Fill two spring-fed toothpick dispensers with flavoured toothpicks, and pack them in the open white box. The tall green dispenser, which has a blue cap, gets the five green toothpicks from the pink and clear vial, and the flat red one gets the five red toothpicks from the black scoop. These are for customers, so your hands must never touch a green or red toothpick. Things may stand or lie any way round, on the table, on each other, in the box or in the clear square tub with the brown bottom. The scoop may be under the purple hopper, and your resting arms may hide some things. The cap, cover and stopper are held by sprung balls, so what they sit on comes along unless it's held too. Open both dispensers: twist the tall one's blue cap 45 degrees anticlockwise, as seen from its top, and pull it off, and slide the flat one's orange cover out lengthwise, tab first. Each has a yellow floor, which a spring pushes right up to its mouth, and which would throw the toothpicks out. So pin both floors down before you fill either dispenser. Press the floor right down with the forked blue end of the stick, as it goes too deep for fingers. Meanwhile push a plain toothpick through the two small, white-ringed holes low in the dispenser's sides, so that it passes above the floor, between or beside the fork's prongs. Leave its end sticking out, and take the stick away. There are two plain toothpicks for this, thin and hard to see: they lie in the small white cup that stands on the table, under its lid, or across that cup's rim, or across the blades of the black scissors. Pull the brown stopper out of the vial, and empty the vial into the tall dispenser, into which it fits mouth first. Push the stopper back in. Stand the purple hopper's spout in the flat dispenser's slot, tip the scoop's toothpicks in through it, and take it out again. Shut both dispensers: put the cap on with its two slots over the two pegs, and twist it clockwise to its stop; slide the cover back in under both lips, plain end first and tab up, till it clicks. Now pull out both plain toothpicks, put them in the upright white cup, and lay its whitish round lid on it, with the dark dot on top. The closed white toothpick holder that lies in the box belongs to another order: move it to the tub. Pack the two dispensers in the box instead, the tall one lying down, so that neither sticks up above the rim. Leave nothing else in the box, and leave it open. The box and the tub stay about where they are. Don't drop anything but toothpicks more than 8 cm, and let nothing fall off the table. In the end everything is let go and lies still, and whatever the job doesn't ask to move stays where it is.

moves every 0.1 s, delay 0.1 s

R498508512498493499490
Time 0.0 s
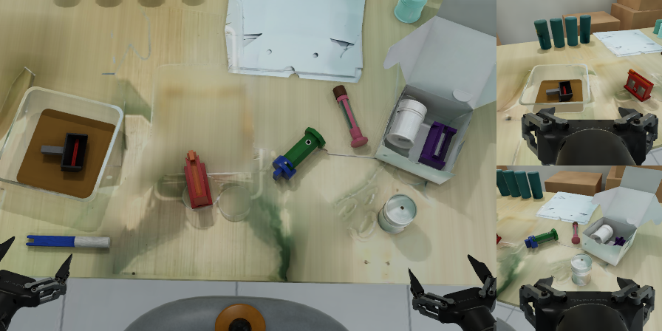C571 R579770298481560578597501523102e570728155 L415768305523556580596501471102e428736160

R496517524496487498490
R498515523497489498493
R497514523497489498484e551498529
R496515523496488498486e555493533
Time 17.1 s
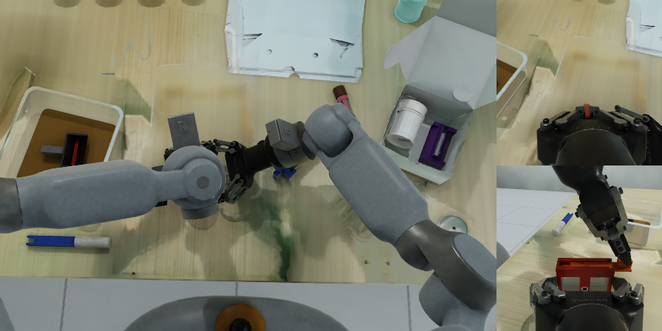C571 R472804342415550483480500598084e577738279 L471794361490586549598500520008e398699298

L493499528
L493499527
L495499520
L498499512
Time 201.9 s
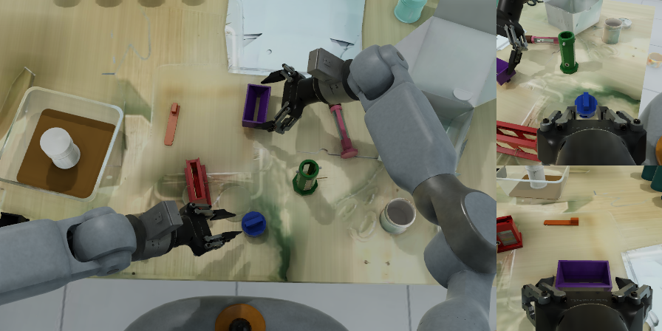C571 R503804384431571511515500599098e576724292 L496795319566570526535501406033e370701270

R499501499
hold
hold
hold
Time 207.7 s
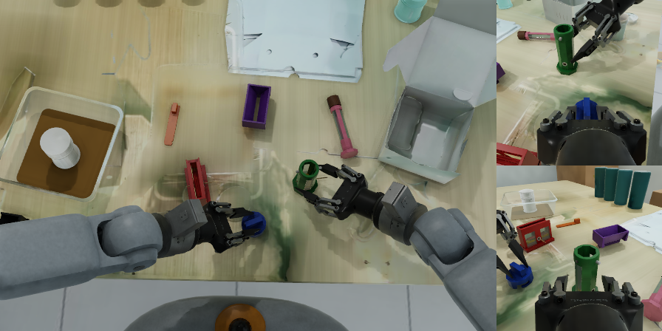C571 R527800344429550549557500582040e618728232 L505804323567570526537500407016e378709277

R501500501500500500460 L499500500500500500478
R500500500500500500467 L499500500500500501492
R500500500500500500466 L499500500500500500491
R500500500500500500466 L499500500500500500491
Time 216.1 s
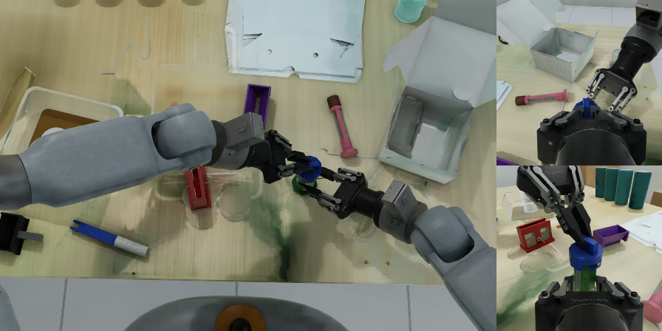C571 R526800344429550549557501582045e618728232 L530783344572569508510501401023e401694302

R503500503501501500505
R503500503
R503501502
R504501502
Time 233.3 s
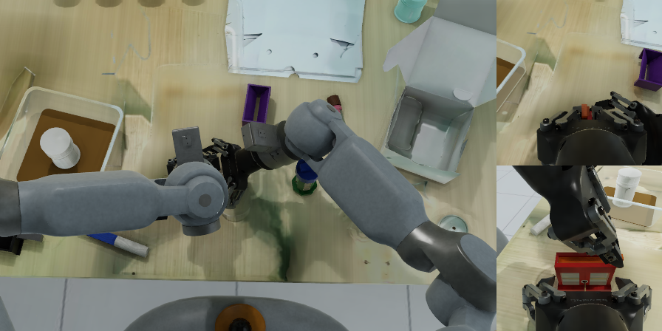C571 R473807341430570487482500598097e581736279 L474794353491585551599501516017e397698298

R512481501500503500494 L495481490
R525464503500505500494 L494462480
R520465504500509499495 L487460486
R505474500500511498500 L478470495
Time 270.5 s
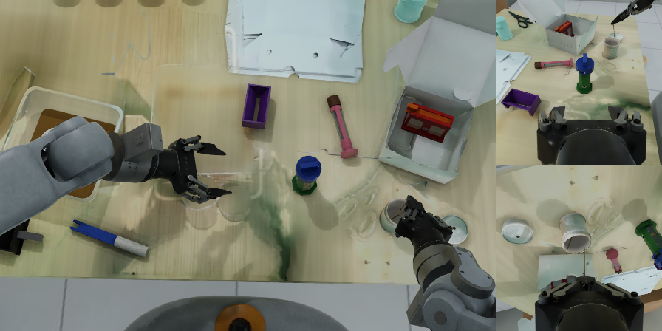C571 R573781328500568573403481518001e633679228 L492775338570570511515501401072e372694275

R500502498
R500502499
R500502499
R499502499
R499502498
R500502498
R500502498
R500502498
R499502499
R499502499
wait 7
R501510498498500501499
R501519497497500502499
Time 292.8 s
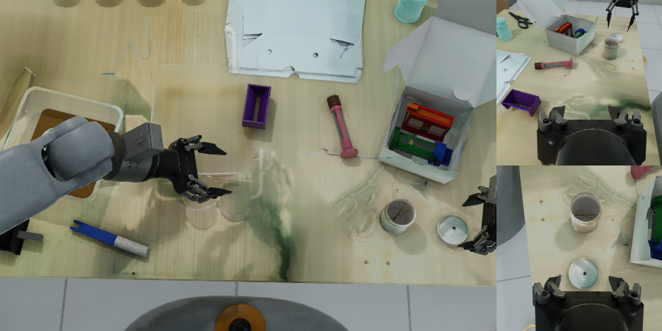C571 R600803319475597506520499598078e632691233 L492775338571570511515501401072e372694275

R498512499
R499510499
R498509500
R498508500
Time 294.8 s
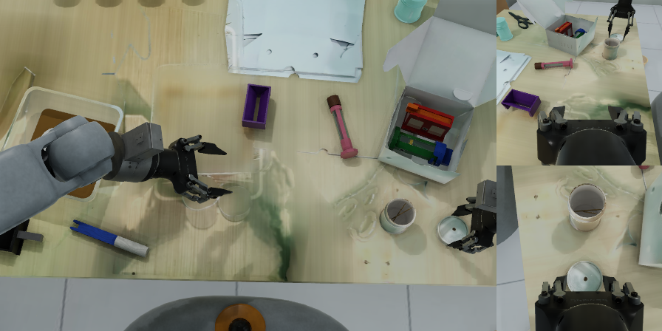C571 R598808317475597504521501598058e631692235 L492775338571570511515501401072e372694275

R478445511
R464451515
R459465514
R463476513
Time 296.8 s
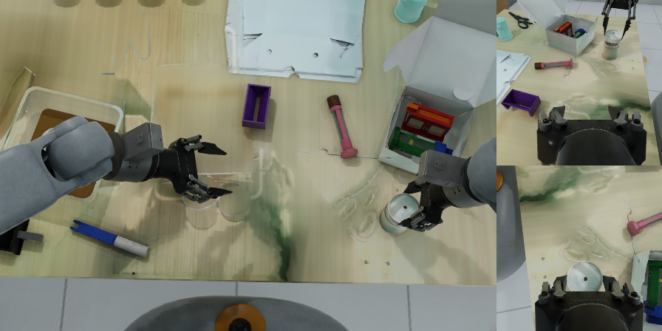C571 R571791325474596506521499598058e630696241 L492775338571570511515501401072e372694275

R501503501
R501506501500500499490
R501506501
R500506501
R501506501
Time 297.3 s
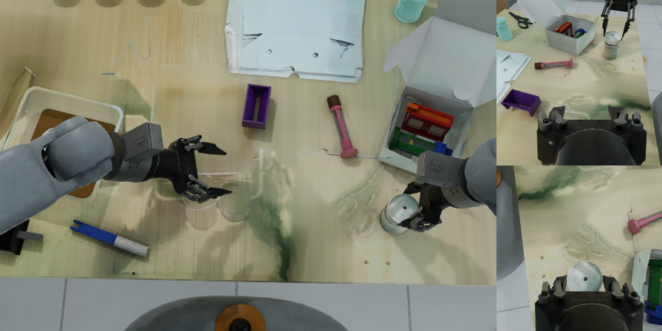C571 R571793325475597506521499598058e629697242 L492775338571570511515501401072e372694275

R500505500
R500503500499500500516
R500501500500500500516
R500500500500500500514
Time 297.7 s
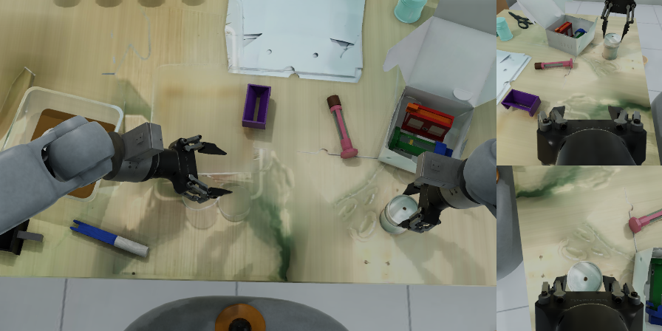C571 R571794325475597506521500598068e629697242 L492775338571570511515501401072e372694275

R500499500500500500505
hold
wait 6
R499487501
R499474500
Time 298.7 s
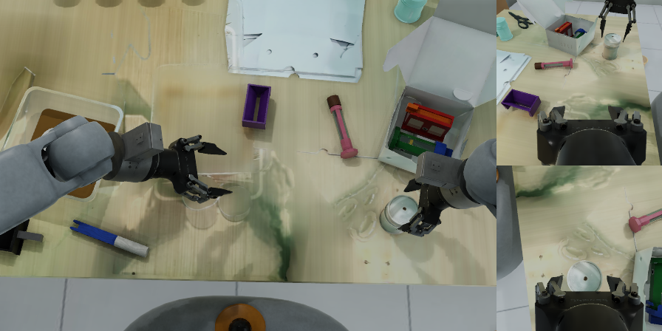C571 R571791324475597505521501598072e630696241 L492775338571570511515501401072e372694275

R503462502
R506459502
R508456502
R509455502
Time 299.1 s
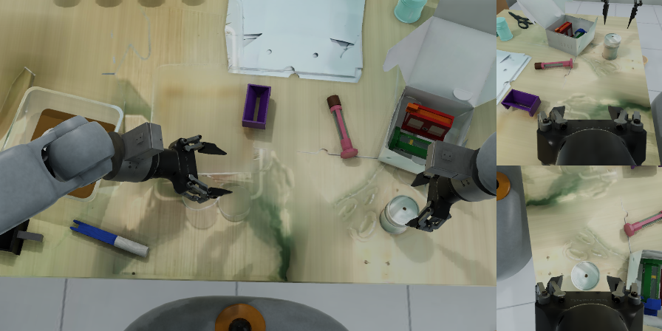C571 R573778324475597504521501598072e631692240 L492775338571570511515501401072e372694275

R507472503
R503489503
hold
hold
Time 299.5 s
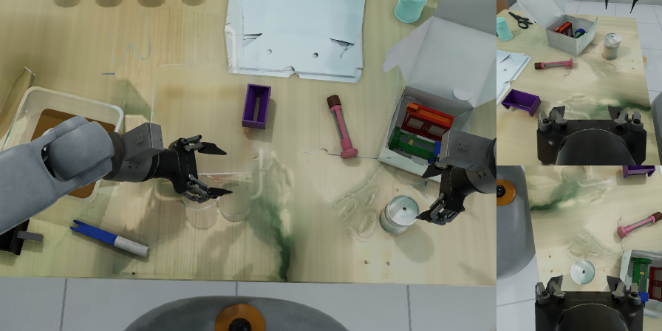C571 R574770324475597505521500598072e631690238 L492775338571570511515501401072e372694275

hold
hold
hold
hold
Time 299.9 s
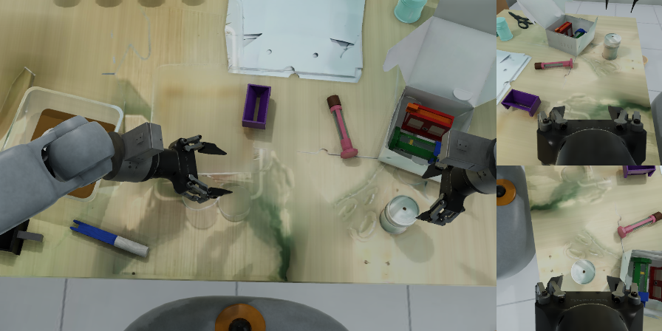C571 R574770324475597505521500598072e631690238 L492775338571570511515501401072e372694275

hold
hold
hold
hold
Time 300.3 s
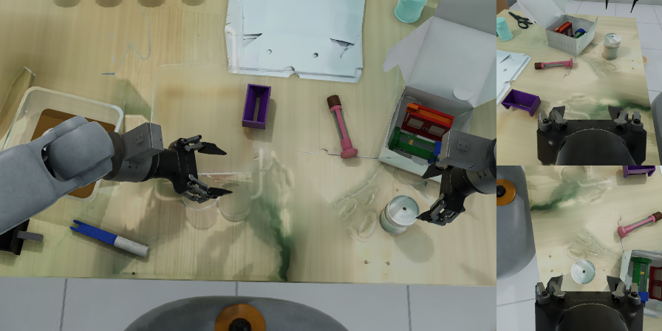C571 R574770324475597506521500598072e631690238 L492775338571570511515501401072e372694275

hold
hold
hold
hold
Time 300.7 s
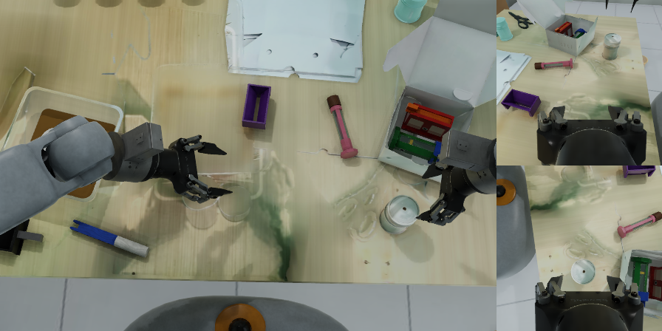C571 R574770324475597506521500598072e631690238 L492775338571570511515501401072e372694275

done
